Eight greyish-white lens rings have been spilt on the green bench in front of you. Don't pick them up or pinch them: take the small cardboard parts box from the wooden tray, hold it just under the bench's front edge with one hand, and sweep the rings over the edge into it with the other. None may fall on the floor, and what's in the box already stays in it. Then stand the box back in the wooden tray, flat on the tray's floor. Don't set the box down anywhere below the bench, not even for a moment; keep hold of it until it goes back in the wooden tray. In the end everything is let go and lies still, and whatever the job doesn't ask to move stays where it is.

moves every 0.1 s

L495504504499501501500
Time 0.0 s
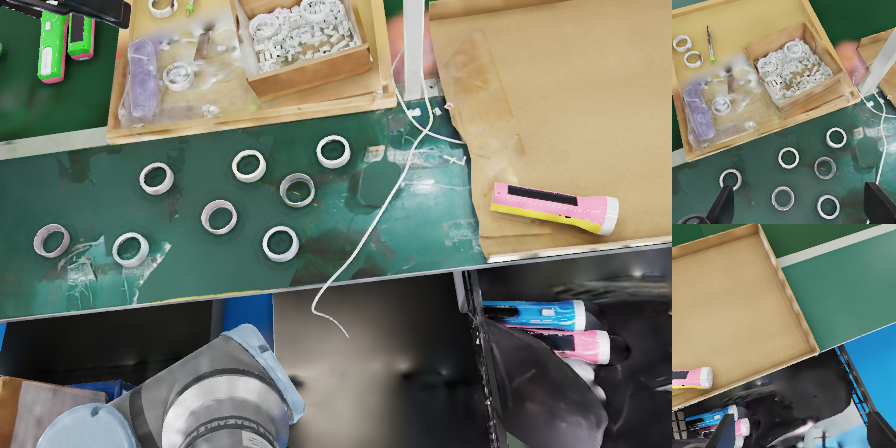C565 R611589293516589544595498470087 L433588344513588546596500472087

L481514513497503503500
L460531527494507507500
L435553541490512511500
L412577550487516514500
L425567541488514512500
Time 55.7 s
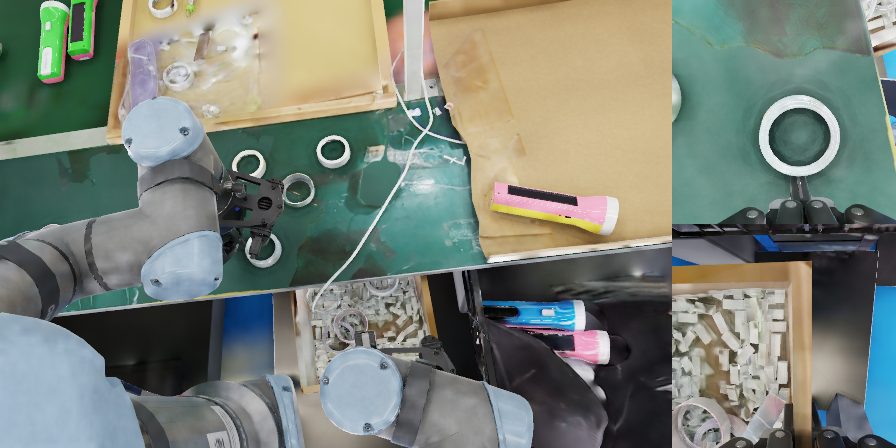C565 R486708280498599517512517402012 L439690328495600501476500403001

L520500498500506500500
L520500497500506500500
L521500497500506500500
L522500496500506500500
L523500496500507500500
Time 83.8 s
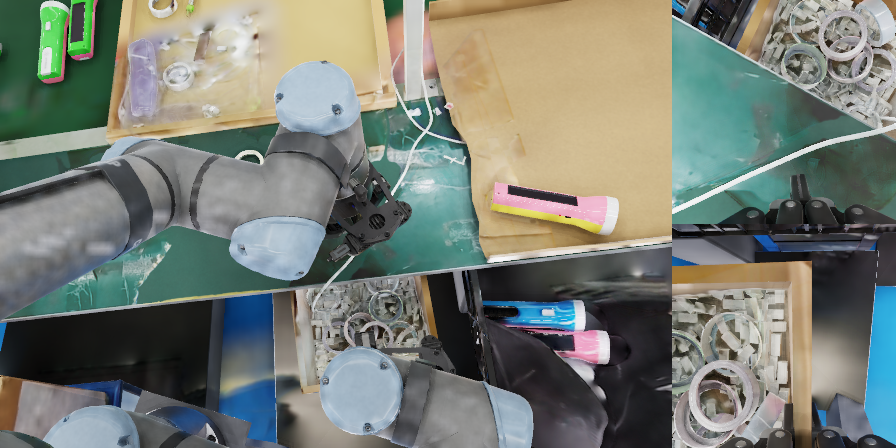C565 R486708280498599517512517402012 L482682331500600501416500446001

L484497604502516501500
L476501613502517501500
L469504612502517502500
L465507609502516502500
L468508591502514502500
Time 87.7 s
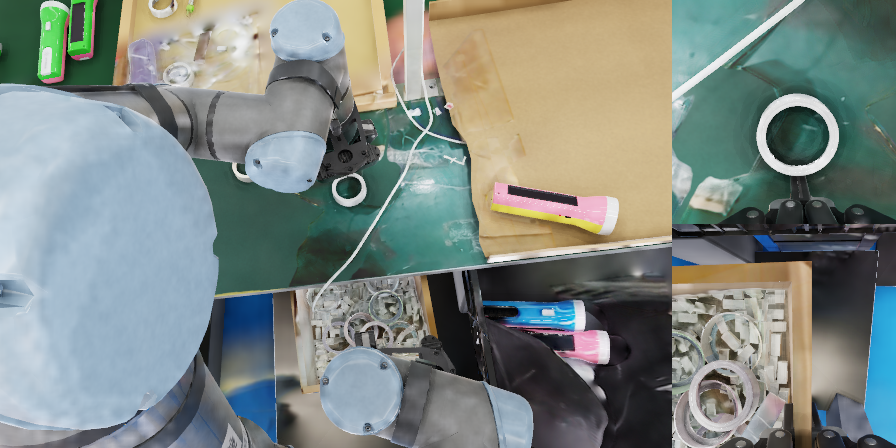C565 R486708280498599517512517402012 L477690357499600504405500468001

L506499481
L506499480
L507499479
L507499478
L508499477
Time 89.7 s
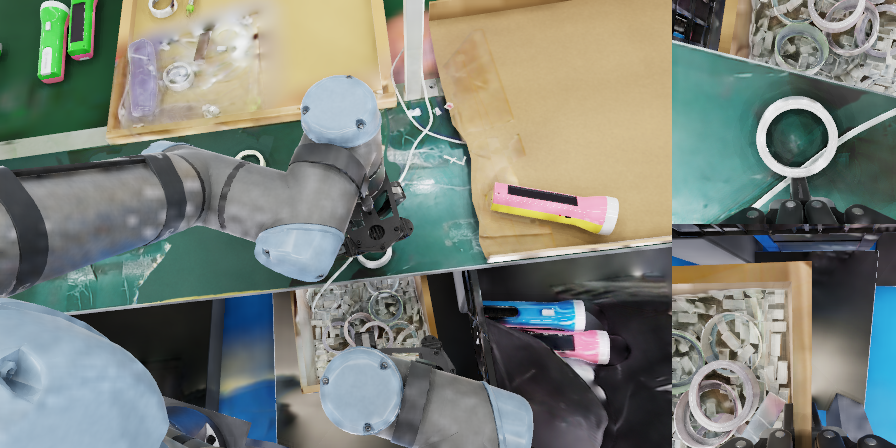C565 R486708280498599517512517402012 L486690331499600504405500468001

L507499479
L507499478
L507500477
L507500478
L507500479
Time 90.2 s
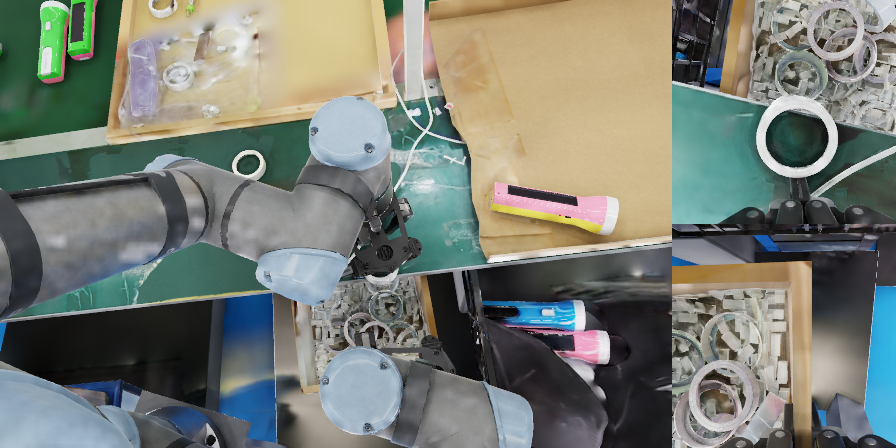C565 R486708280498599517512517402012 L488690325499600504405500468001

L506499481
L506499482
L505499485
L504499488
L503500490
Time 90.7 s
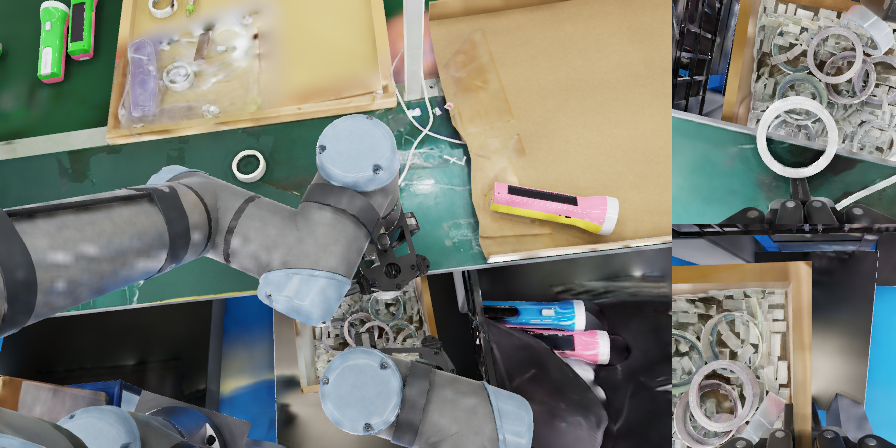C565 R486708280498599517512517402012 L490690320499600504405500468001

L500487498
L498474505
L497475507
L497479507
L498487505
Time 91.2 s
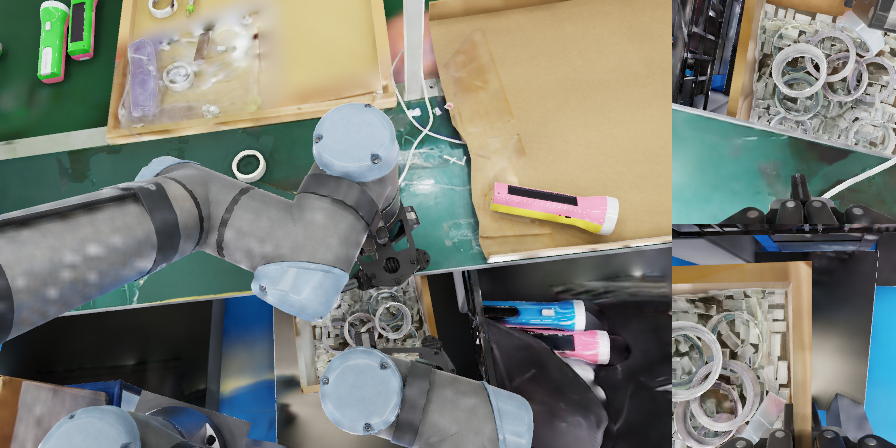C565 R486708280498599517512517402012 L489685320499600504405500468001

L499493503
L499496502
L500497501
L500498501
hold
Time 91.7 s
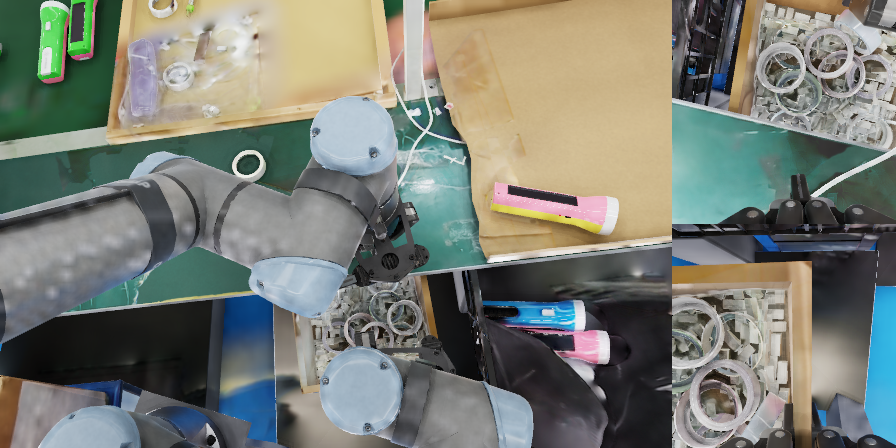C565 R486708280498599517512517402012 L489684321499600504405500468001

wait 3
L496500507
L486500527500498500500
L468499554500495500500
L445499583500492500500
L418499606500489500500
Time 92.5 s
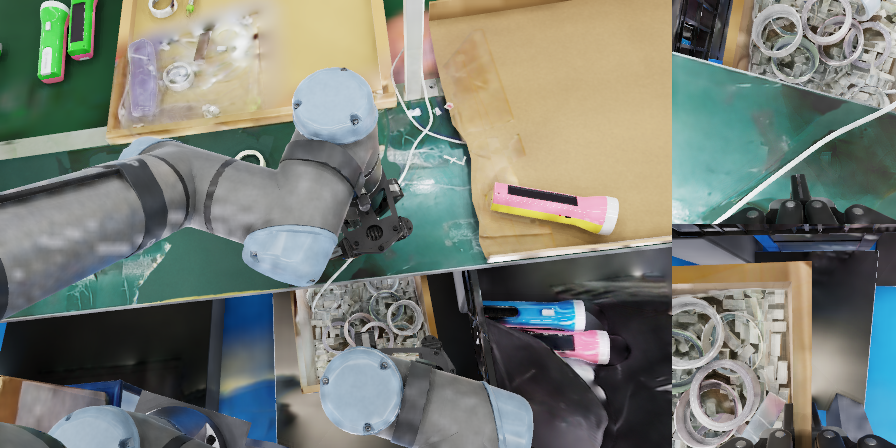C565 R486708280498599517512517402012 L483683332498600505406500465001

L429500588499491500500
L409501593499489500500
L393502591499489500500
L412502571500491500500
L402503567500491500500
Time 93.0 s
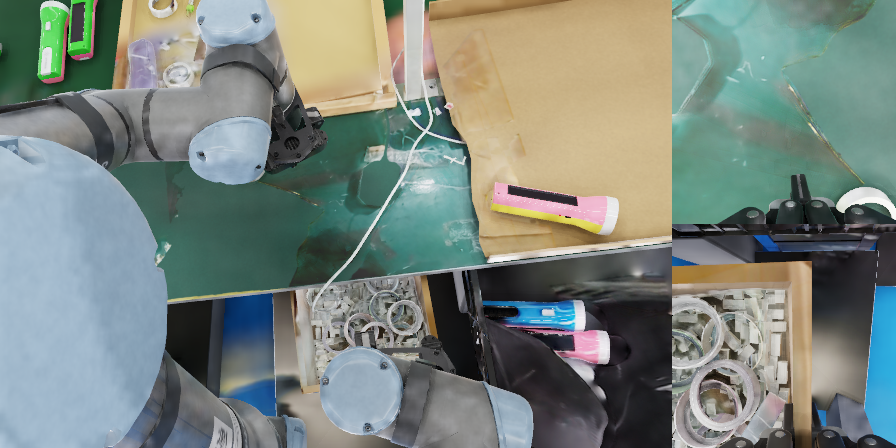C565 R486708280498599517512517402012 L456683360498600504411500455001

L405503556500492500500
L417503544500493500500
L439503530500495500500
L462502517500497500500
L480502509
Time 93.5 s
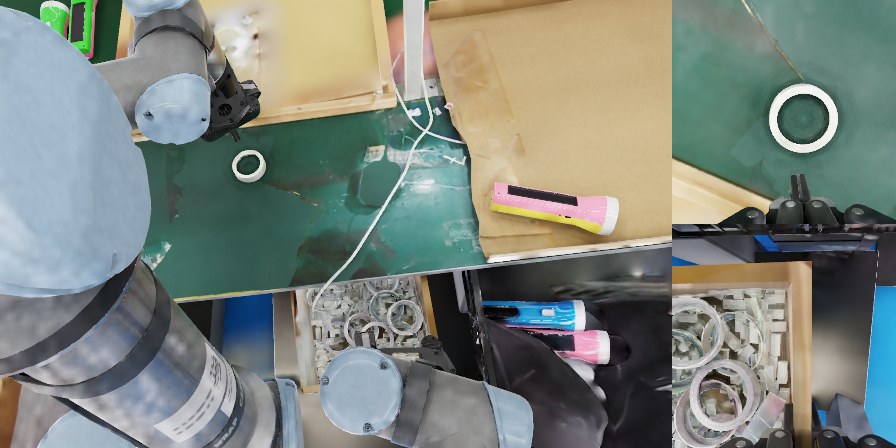C565 R486708280498599517512517402012 L435683372497600505413500450001

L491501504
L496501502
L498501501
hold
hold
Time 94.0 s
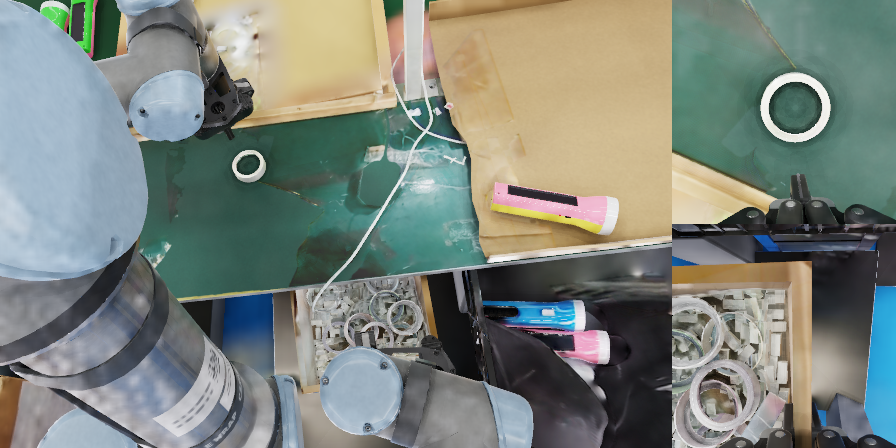C565 R486708280498599517512517402012 L433684373497600504414500449001

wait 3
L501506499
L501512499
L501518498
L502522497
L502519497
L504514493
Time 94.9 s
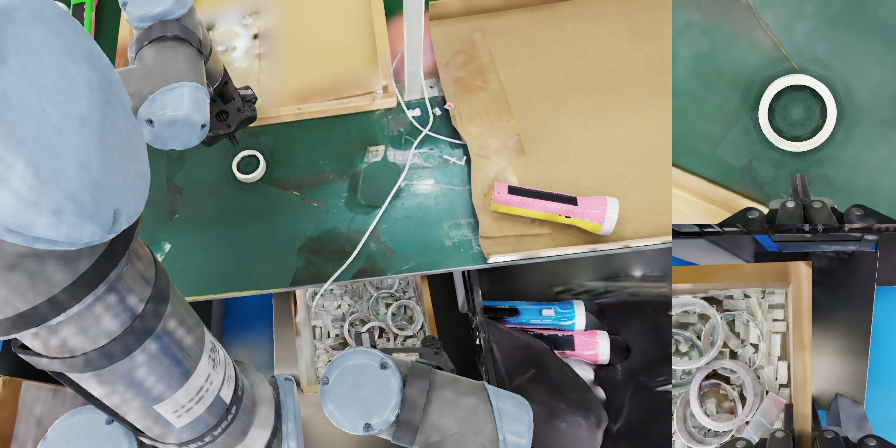C565 R486708280498599517512517402012 L433688373497600505414500449001

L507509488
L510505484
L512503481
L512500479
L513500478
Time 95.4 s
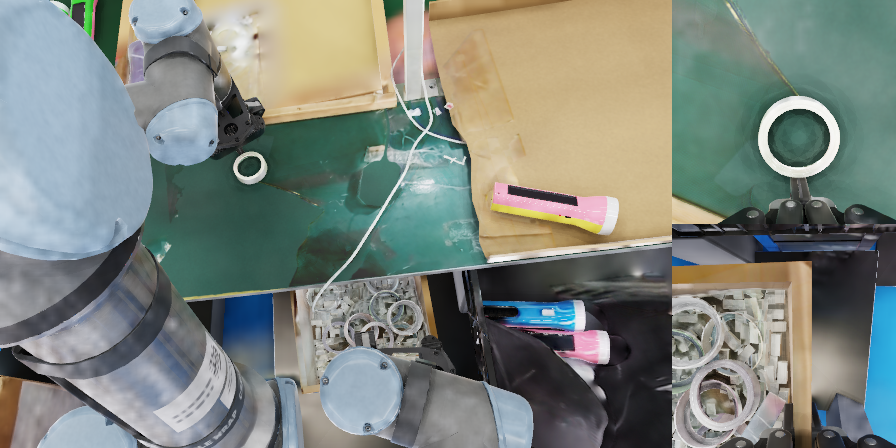C565 R486708280498599517512517402012 L436690369497600504414500449001

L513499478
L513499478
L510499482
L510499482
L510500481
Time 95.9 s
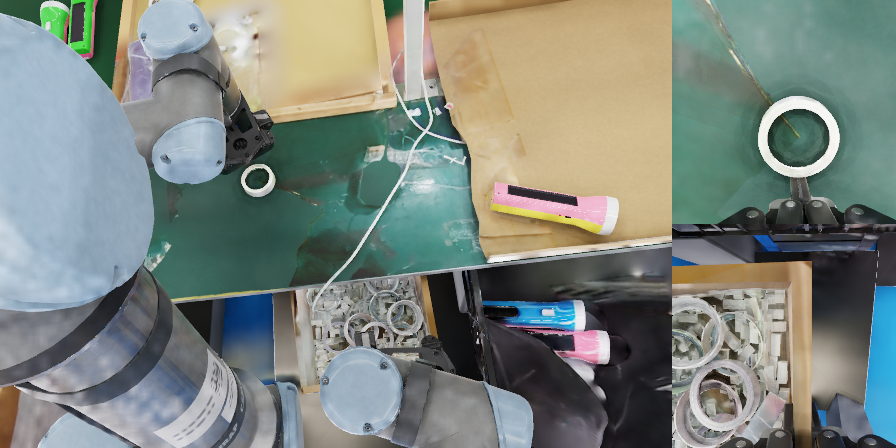C565 R486708280498599517512517402012 L439690363497600504414500449001

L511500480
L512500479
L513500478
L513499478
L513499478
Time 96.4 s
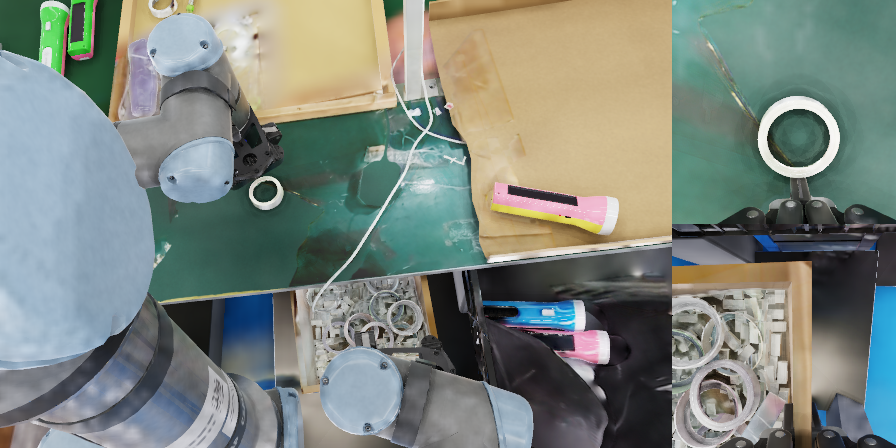C565 R486708280498599517512517402012 L443690357497600504414500449001

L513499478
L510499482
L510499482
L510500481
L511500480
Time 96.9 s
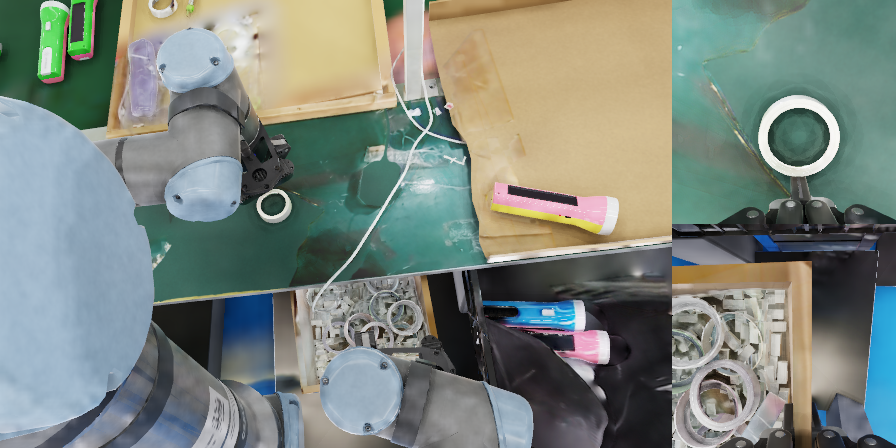C565 R486708280498599517512517402012 L446690351497600504414500449001

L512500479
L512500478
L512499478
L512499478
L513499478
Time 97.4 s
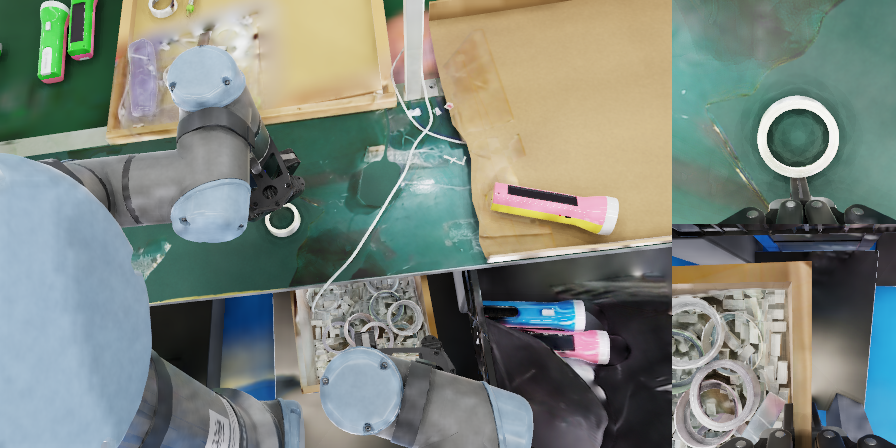C565 R486708280498599517512517402012 L450690345497600504414500449001

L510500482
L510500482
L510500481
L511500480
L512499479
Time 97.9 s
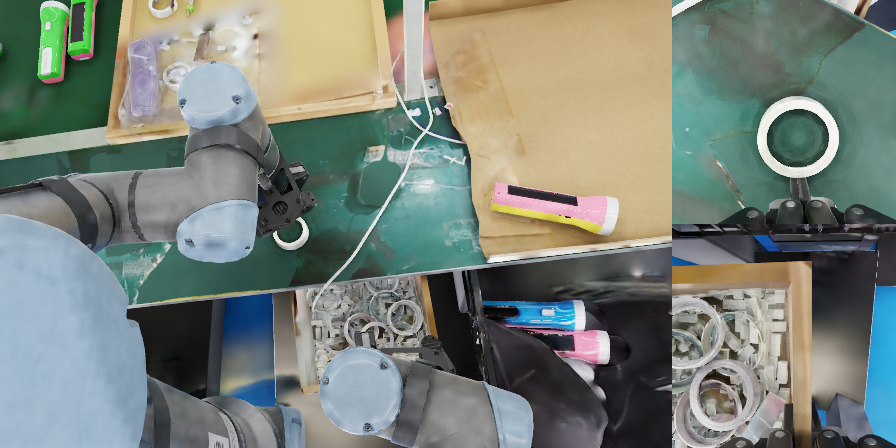C565 R486708280498599517512517402012 L453690339497600504414500449001

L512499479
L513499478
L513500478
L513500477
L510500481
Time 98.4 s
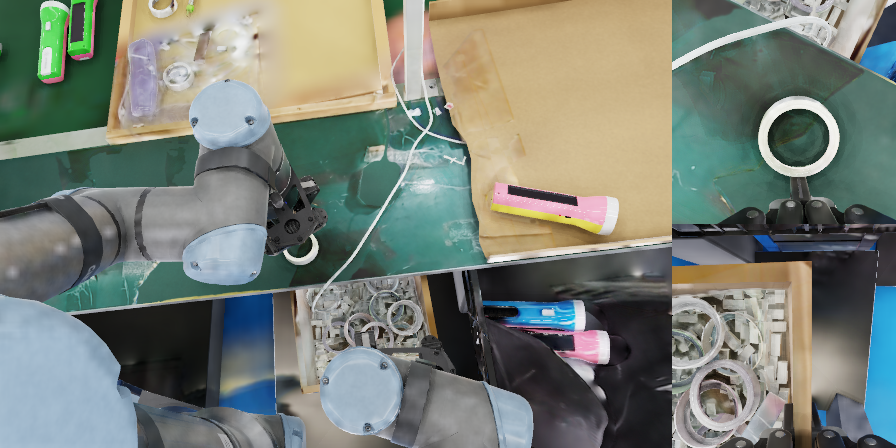C565 R486708280498599517512517402012 L457690333497600505414500449001

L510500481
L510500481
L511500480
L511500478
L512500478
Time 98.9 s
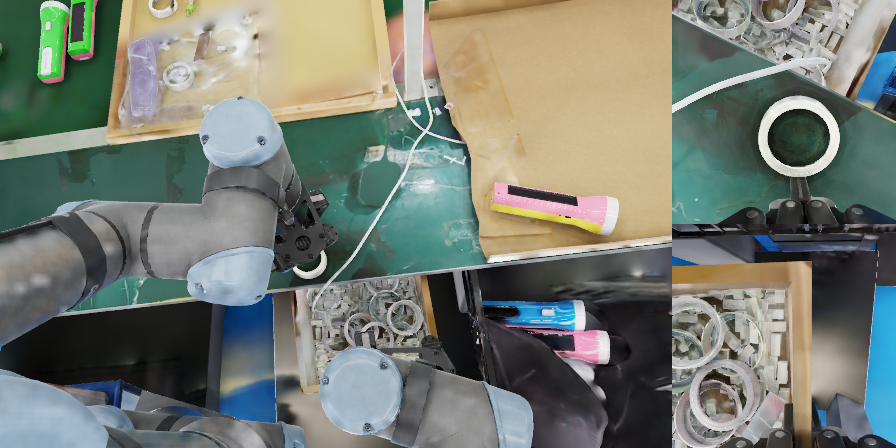C565 R486708280498599517512517402012 L460690328497600505414500449001

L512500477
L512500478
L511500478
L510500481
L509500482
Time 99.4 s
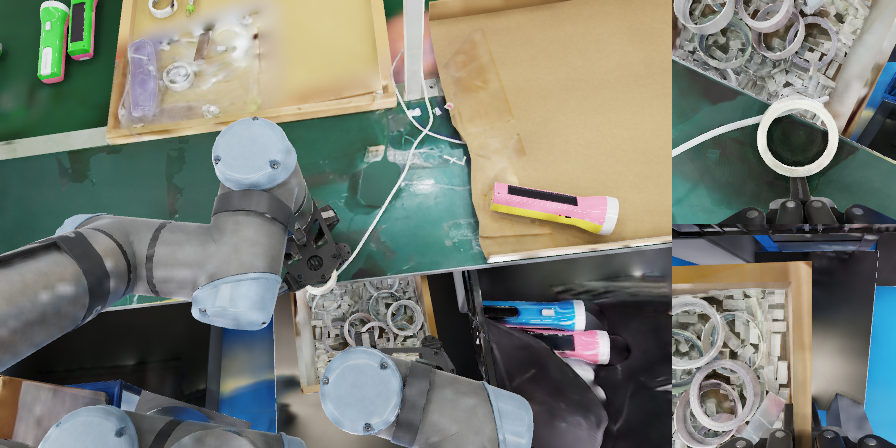C565 R486708280498599517512517402012 L464690321497600505414500449001

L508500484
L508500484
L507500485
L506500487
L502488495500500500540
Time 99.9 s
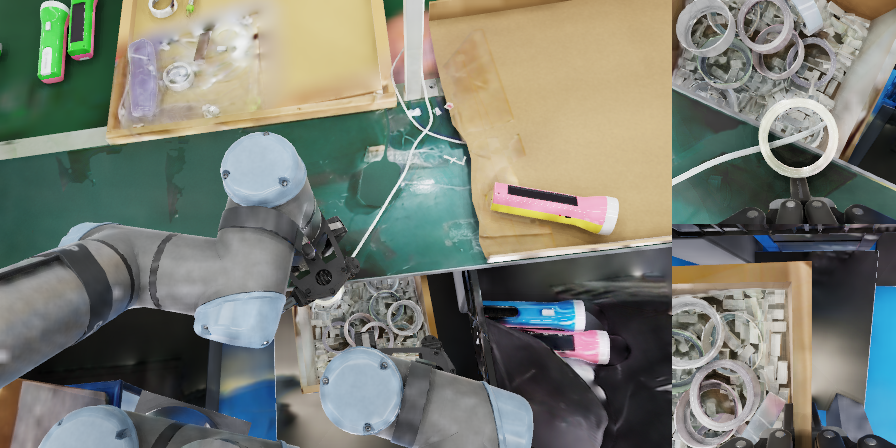C565 R486708280498599517512517402012 L466690317497600505414500449001

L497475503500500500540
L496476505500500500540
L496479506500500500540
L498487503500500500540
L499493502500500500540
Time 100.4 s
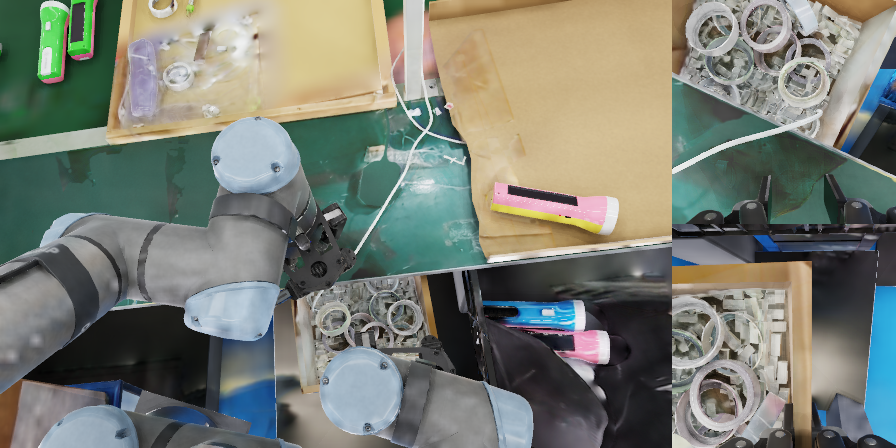C565 R486708280498599517512517402012 L465684318497600504414500449040

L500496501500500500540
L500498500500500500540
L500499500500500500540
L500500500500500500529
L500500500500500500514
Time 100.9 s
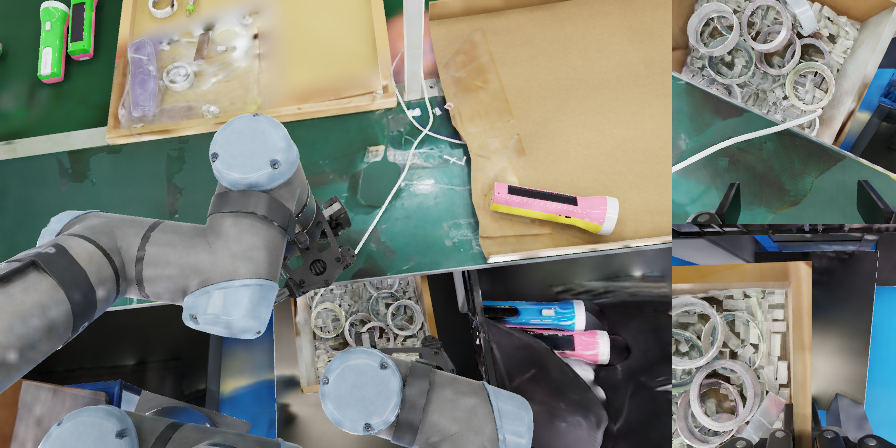C565 R486708280498599517512517402012 L465683318497600504414500449082

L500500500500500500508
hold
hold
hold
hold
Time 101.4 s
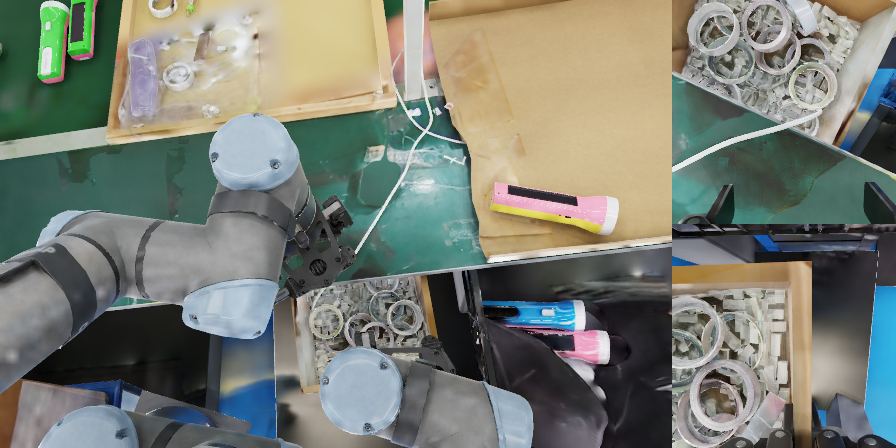C565 R486708280498599517512517402012 L465683318497600504414500449087

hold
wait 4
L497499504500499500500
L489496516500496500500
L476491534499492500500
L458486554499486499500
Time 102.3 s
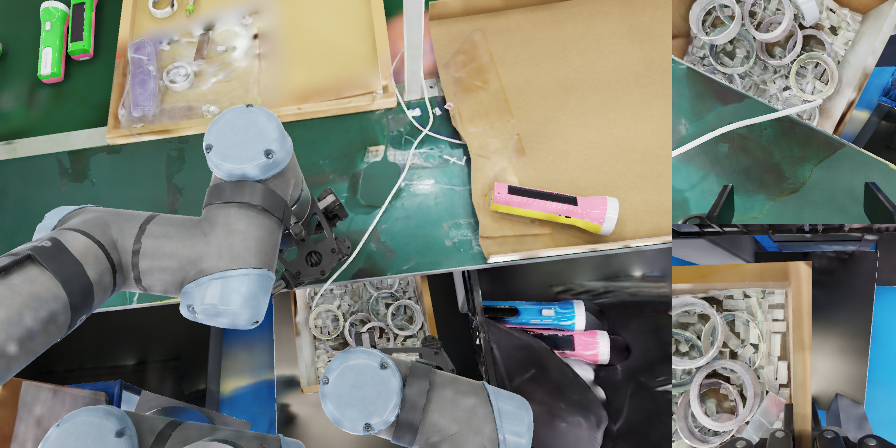C565 R486708280498599517512517402012 L463682322497600504415500447087

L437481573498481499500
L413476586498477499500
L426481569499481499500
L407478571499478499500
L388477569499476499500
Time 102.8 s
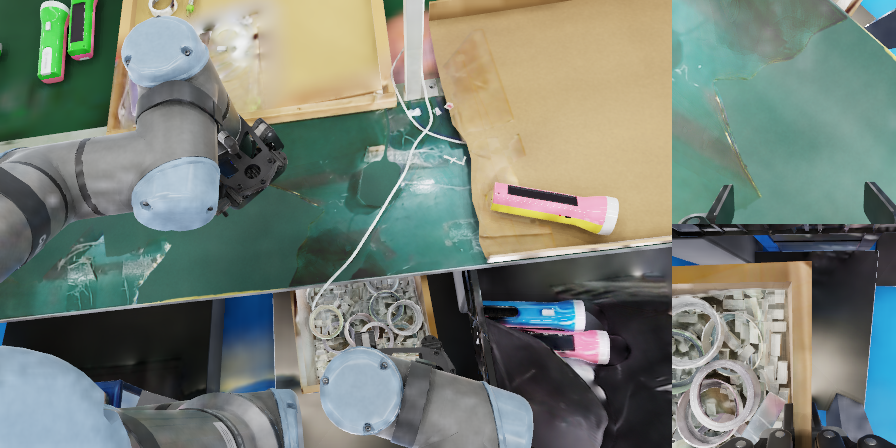C565 R486708280498599517512517402012 L444677342498600502427500432087

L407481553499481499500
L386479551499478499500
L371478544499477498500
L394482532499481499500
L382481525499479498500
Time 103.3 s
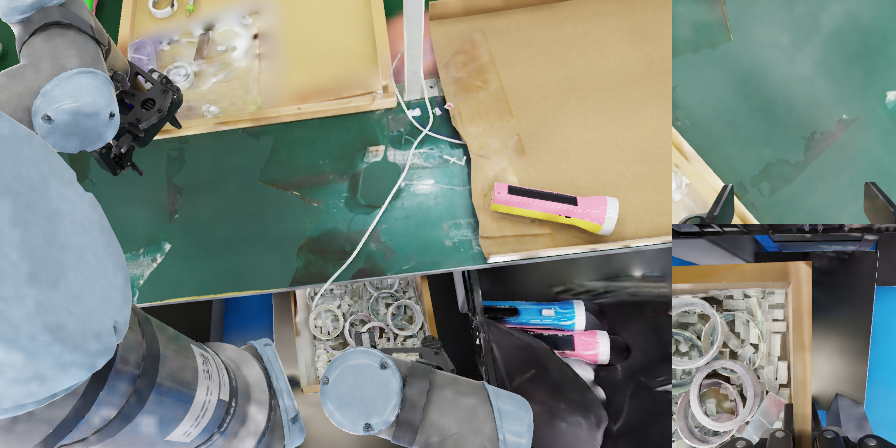C565 R486708280498599517512517402012 L408670360498600501446500416087

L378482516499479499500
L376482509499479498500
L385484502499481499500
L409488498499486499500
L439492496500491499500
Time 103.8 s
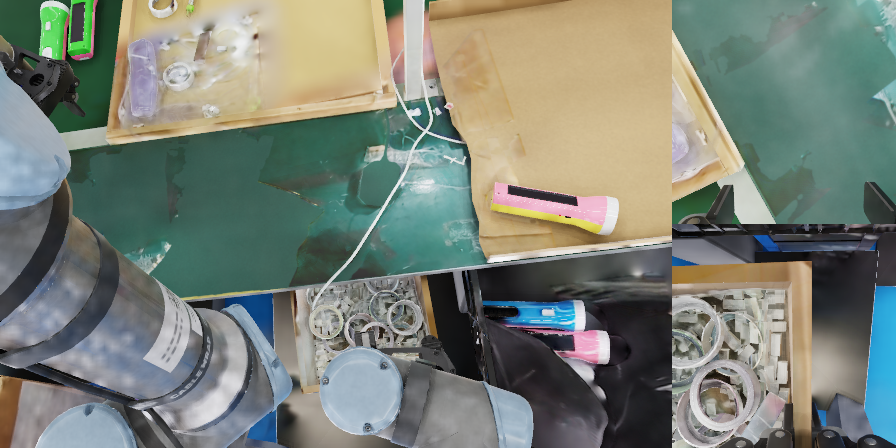C565 R486708280498599517512517402012 L374665363500600500463500407087

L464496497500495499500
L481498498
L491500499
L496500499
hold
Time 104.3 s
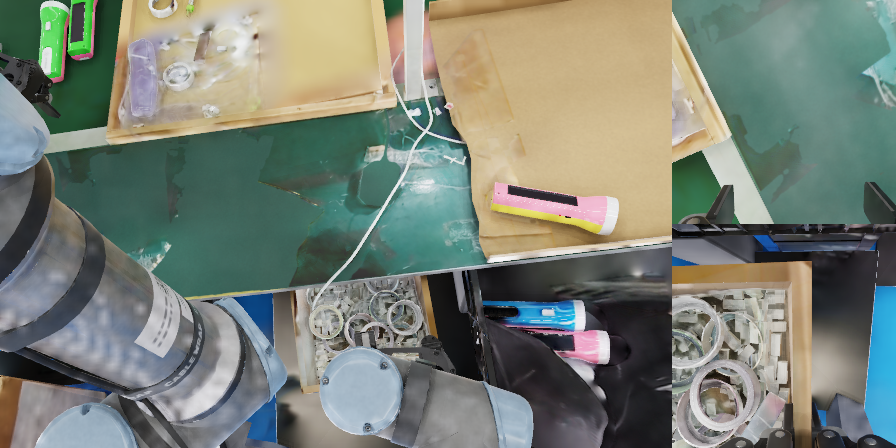C565 R486708280498599517512517402012 L367664362500600500466500406087

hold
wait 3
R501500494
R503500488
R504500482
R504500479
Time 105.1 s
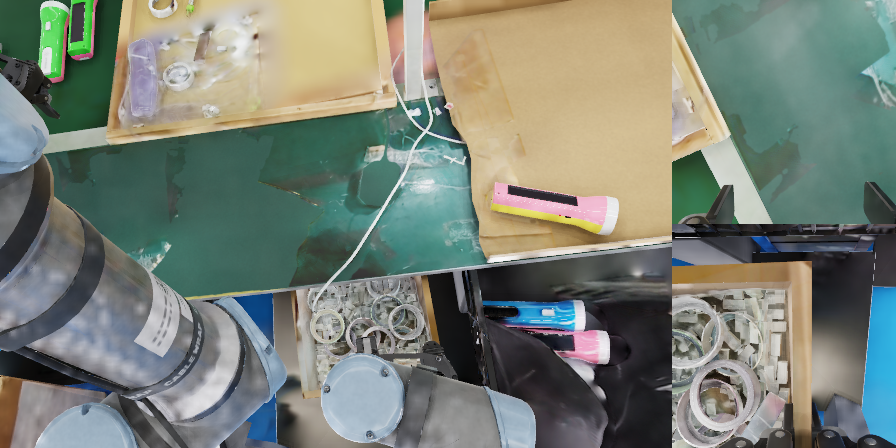C565 R487708277498599516512516402012 L367664362500600500466500406087

R505500477
R505500477
R505499476
R505499476
R504499480
